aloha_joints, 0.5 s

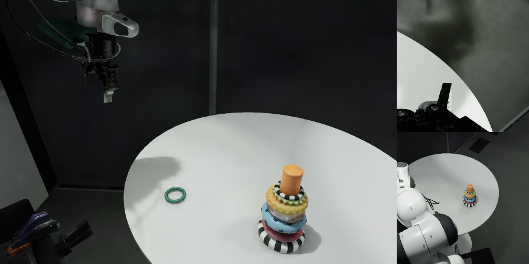R joints 7 -13 4 -135 16 115 3, 421 143 283, -14 21 -97, -2 98 22, 88. Camera 193 -489 500, 60 64 -48, 72 -69 -3
[0.130, -0.231, 0.078, -2.351, 0.272, 2.009, 0.056, 1.00]

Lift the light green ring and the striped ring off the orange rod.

[0.062, -0.182, 0.002, -2.314, 0.202, 2.012, -0.054, 1.00]
